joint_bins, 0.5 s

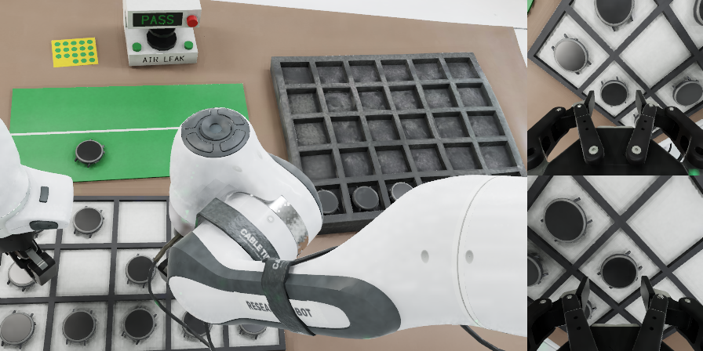R joints 28 1 19 -136 1 137 0, 325 -35 49, -3 0 -100, 74 -67 -2, 60. L joints -20 -19 -16 -156 -8 137 17, 326 211 50, -1 0 -100, -68 -73 0, 60. Camera 3 -1 858, 51 -15 -85, -4 -99 15

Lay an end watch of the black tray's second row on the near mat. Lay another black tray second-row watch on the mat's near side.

129 132 127 126 125 134 130 175 128 134 128 126 129 135 127 176
